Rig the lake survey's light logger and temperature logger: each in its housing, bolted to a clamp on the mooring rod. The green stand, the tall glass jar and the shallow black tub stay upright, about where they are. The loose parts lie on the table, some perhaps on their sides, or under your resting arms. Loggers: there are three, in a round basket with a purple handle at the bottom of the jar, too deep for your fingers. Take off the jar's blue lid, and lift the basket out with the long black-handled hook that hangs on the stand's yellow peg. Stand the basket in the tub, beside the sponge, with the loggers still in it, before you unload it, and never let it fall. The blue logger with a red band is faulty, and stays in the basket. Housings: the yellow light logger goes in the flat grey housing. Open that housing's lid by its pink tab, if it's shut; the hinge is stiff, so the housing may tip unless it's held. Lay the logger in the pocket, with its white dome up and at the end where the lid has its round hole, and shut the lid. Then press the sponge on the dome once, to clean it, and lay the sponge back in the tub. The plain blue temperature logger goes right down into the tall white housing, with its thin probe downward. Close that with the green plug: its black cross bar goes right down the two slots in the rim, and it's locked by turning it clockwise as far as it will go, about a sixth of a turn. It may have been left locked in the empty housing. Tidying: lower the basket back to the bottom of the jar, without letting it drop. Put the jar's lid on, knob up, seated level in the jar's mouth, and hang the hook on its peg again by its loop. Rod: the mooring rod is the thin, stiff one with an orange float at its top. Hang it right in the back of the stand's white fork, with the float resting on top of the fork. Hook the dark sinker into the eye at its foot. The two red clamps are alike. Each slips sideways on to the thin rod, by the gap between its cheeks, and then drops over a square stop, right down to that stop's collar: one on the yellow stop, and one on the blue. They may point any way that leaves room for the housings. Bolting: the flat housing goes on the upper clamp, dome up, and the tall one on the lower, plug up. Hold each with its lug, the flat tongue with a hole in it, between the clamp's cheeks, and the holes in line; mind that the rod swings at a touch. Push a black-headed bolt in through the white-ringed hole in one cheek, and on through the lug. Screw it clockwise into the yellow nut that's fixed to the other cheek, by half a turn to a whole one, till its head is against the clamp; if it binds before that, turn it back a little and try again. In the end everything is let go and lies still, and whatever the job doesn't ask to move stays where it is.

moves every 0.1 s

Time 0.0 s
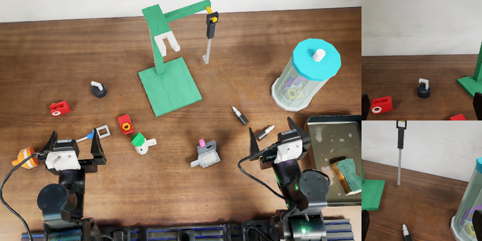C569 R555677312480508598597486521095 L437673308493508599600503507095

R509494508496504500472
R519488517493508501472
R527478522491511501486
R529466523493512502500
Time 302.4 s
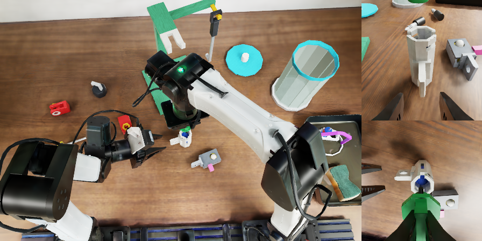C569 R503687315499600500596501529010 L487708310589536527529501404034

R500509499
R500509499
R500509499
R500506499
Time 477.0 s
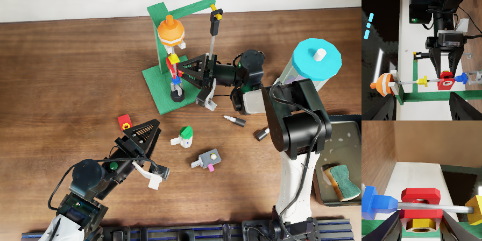C569 R498680355401497516502400493034 L486666309567501575497600502052

R497481504504501501490 L495515518497505501500
R497480504504501501490 L497512517498508500500
R496479504504501501490 L494504522502509498500
R496478505505501501490 L490508531501509499500
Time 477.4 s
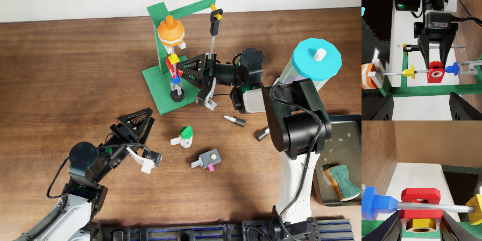C569 R498680356401498515501400494034 L481673318568503574497600499052

R496477504505501502490 L496504522500509499500
R495478505504501502490 L499498523502512499500
R494480507503501501490 L497498528503514499500
R493481508502501501490 L493502536502515499500
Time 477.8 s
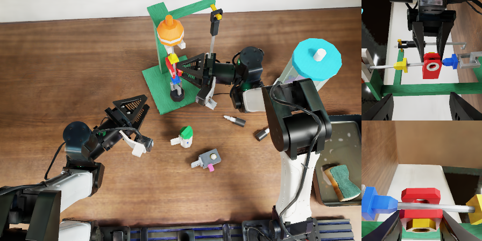C569 R497680356401498514501400495034 L477676329573502568498600499052

R493480508503502502490 L497502523501513499500
R493482508503502502490 L501501522502516499500
R491484510501502501490 L502501527502519499500
R490485511 L499503533502519500500
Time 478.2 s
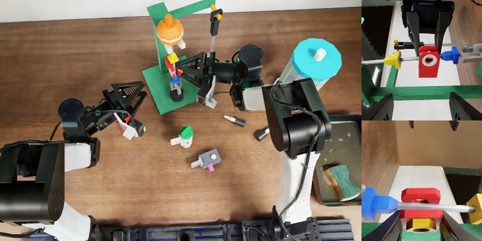C569 R497680356401499513501400497034 L476678339581501558499600500052

R492488511499503501490 L502503529501520500500
R494491511499503501490 L504502523501520500500
R495494511497504501490 L505502519501518500500
R496494511498504500490 L504501511501513500500
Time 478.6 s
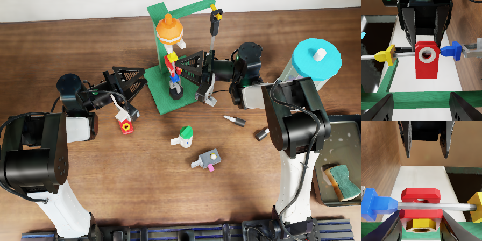C569 R497681357401500512500400500034 L476680349590500543500600501052

R496494509499504500490 L508500506501509500500
R497493508500504501490 L510499504501505500500
R497493507501504501490 L512499505500503500500
R497494507500504501490 L512499505
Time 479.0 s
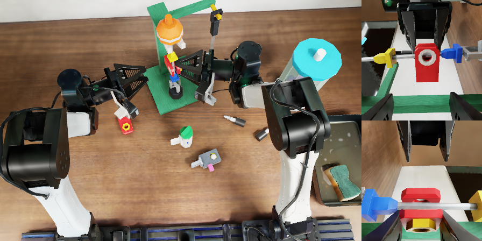C569 R497681358401500512500400502034 L477680350592500540500600501052

R497494507500504501490 L515499506
R497494507500504501490 L515500507
R498494506501503501490 L514500508
R499494505 L512500508
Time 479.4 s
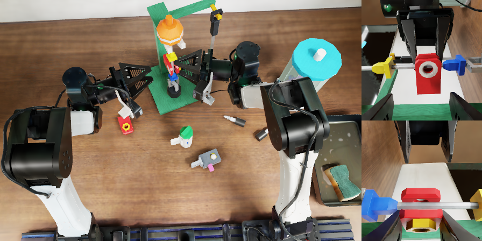C569 R496681359401500515500400504034 L480680350593500537500600501052

R500494504 L509499507
R500494503 L507499506
R501494502 L506499506
R501494502 L505499506
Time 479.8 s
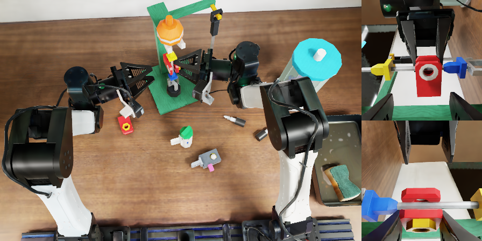C569 R496681359401500515500400504034 L481680350593500538500600501052

R501494502 L505499506
R501494502 L504500504
R501494501 L503501502
R501494501 L501501501
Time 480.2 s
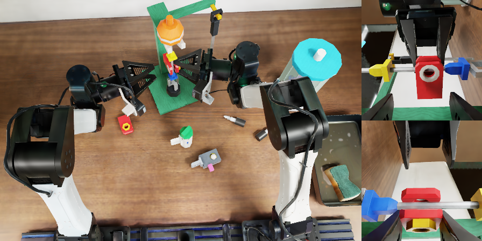C569 R496681359401500515501400504034 L482680351593500538500600501052

R501494501
R501494501
R500495501
R500495500
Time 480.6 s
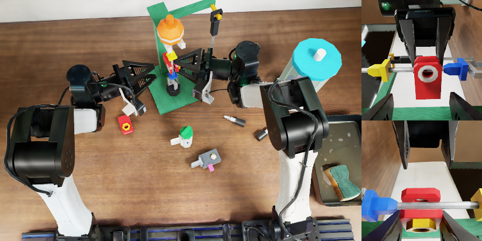C569 R496681359401500515501400503034 L482680351592500538500600501052

R500496500
R500497500
R500497500
R500497499
R500497499
R500498499
R500498499
R500498499
R500498499
R500498500
R500498499
R500498499 L503501501500500500493
R500498500 L507503503499500499493
L510504504
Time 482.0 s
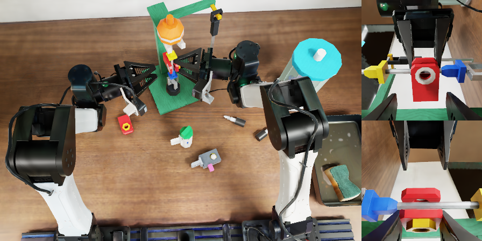C569 R496680359401500515501400503034 L483680352593500538500600501046

R500498500 L511504504498499499500
L510501505
R500498500 L509498506
L508498506
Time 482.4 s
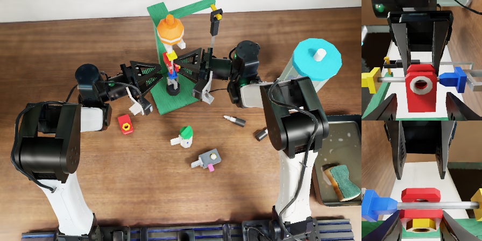C569 R496680359401500515501400502034 L487681353593500537500600501046

L508499506
L508499505
L508499505
L506499504
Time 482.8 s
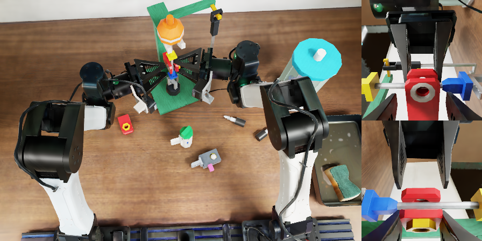C569 R496680359401500515501400502034 L489681354593500538500600501046

L504500503
L501500503
L500500502
hold
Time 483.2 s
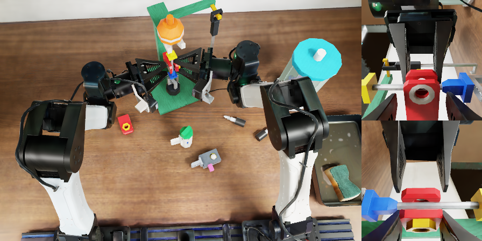C569 R496680359401500515501400502034 L490681354593500538500600501046

hold
hold
hold
hold
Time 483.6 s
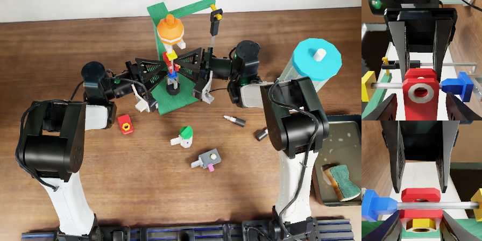C569 R496680359401499515501400502034 L490681354592500539500600499046

L502500501
L503500501
L504500501
L503500501
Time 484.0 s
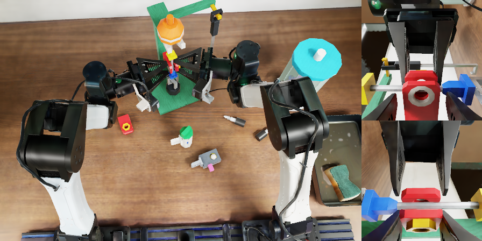C569 R496680359401499515501400502034 L491681355592500538500600499046

L503500502
L503500502
L504500502
L504500502
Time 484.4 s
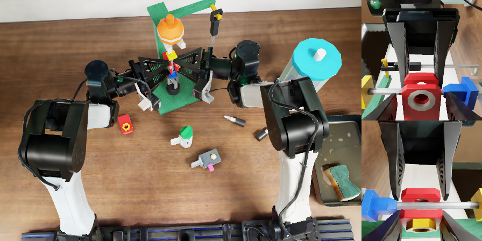C569 R496680360401499515501400502034 L492681355592500538500600499046

L502500501
hold
hold
hold
L501500500500500500460
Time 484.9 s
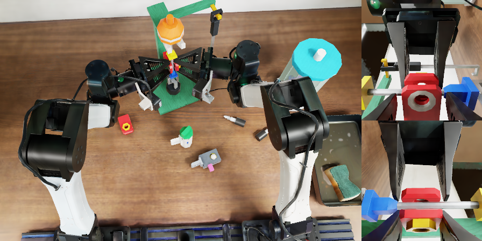C569 R496680360401499515501400502034 L492681355592500538500600499040

L501500500500500500460
L501501500500500500467
L501501500500500500467
L501500500500500500467
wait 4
R500500499500500500514
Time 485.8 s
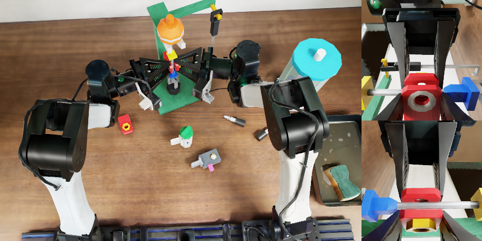C569 R496680360401499516501400502034 L492681355592500539500600499034

R500500499499500500509
R500500499499500500507
R499504499
R499504498
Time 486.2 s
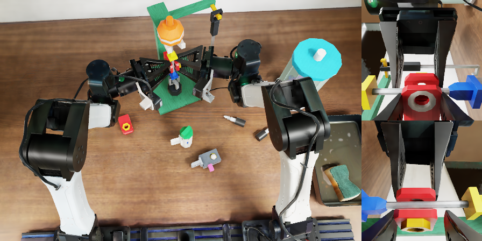C569 R496679360401499516501400501043 L493681356592500539500600499034

R499504498
R499504498
R499504498
R499504498
R499504498
R499504499
R499504498
R499504499
R499504499
R499503499
R499503499
R499503499
R499503499
R499503499
R499503499
R502503498
R505503497499501499500
R508503499
R510501500
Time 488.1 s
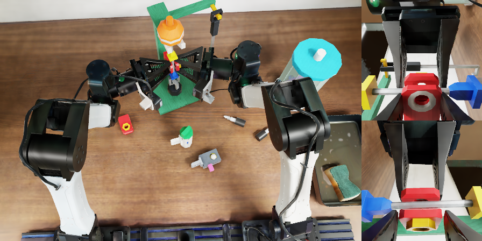C569 R496680360401500517501400503043 L493681356592500539500600499034

R513499502
R516499504
R521499502
R526500502
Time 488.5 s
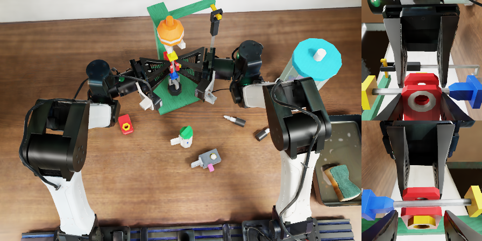C569 R498680359401500515501400504043 L493681356592500539500600499034

R528500502
R524498501
R521496501
R519495501
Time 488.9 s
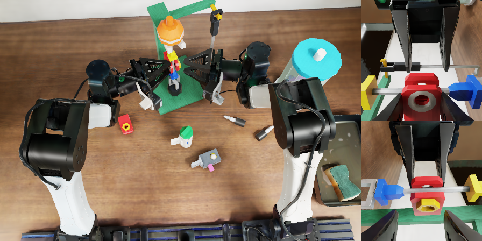C569 R503682359401500515500400505043 L493681356592500539500600499034

R519494503
R519493503503501500500
R519493503503501500500
R518493503503501500500
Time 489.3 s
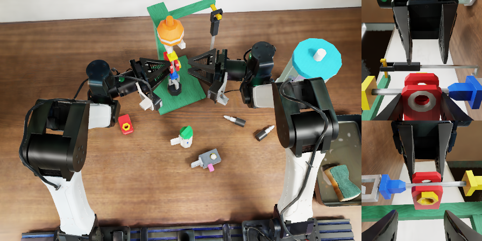C569 R506682359401500514500400505043 L493681356592500539500600499034

R515493503503502500500
R512493503503502500500
R511493503503502500500
R511493504503503500500
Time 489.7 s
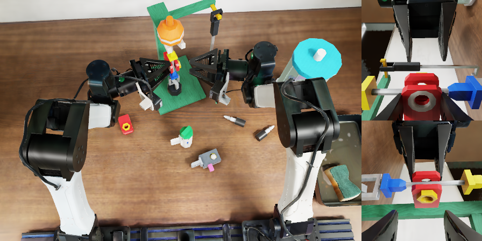C569 R507682358401500514500400505043 L493681355592500539500600499034

R511493504503503500500
R509494503503502500500
R505497502
hold
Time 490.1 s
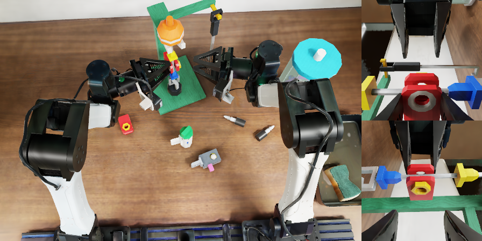C569 R509680359401500516501400503043 L493681355592500539500600499034

hold
hold
L500499499
L500499497501500500490
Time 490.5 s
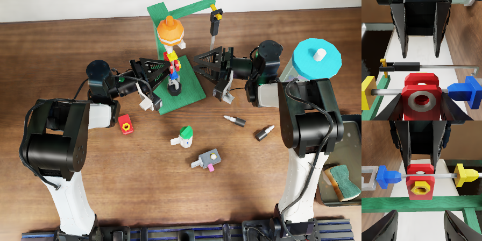C569 R509680359401500516500400502043 L492681355592500539500600499034

L500499497
L500497498
L500495500
L500495500
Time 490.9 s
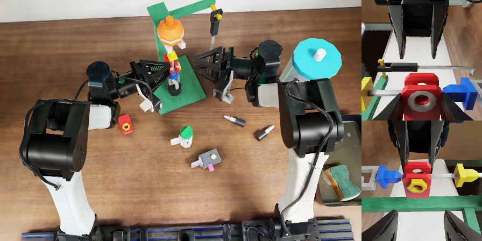C569 R509680359401500516500400502043 L492682355592501539500600498034

L500495500
L500496500
L500497500
L500498500
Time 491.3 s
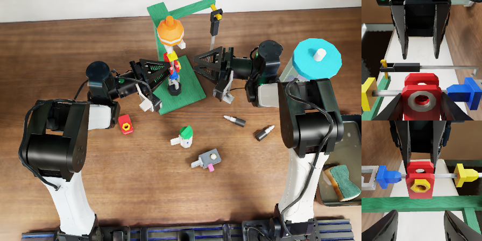C569 R509680359401500516500400502043 L492681355592500539500600499034

hold
L500499499
L501499498
L501500497
L501500497500501500490
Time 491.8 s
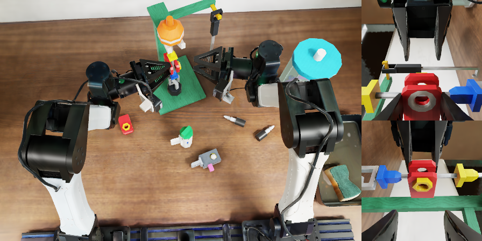C569 R509680359401500516500400502043 L493681354592500538500600500034

L501501495
L502501493
L503501492
L504501492
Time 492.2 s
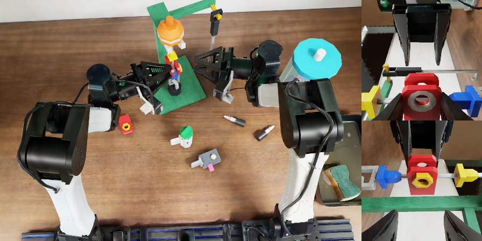C569 R509680359401500516500400502043 L493681352593500538500600500034

L502501494
L502501495
L501501495
L501501496
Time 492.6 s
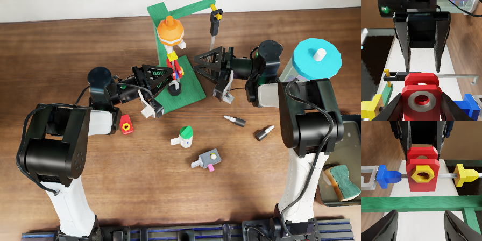C569 R509680359401500516500400502043 L494680349593500537500600500034

hold
hold
L499502501
L500502501
hold
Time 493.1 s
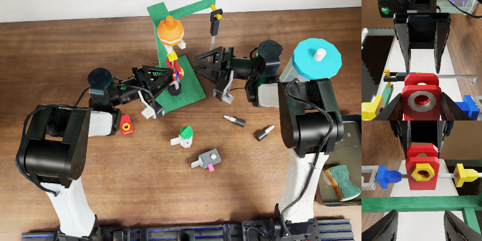C569 R509680359401500516500400502043 L494680349593500537500600500034

L500503501
L500505501
L500507500
L500509500
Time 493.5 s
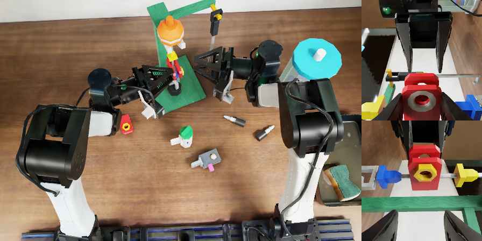C569 R509680359401500516500400502043 L494680349593499538501600502034

L500512500499499501490
L500514501
L500515501
L500516501
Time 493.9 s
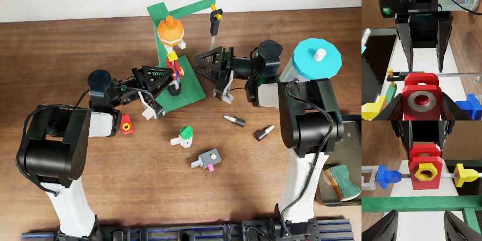C569 R509680359401500516500400502043 L494680349592498538500600504034

L500519501497500500490
L500521501496500500490
L500525501495500501490
L501525501494500501490
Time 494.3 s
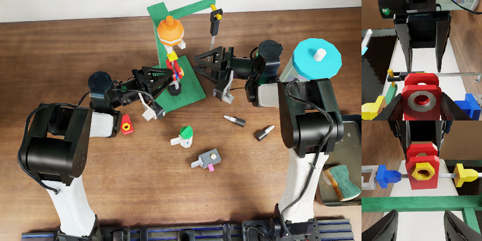C569 R509680359401500516500400502043 L494681349592497538501600505034

L501525501495500501490
L500525502495500500490
L500526501495500501490
L500526501494500501490
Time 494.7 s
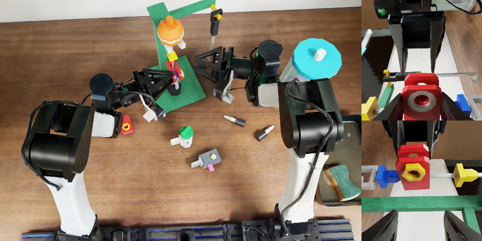C569 R509680359401500516500400502043 L495683349592497538501600505034

L500522501495500501490
L500521501495500500490
L500519501495500500490
L500519501495500501490
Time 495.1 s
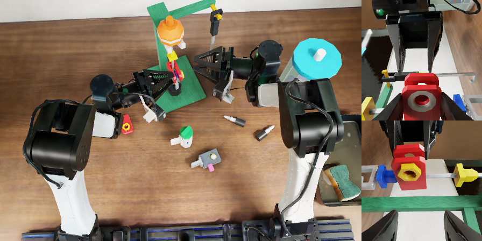C569 R509680359401500516500400502043 L495684349592497538501600506034

L500518501495500501490
L500518501495500501490
L500515501495500500490
L500509500497500500490
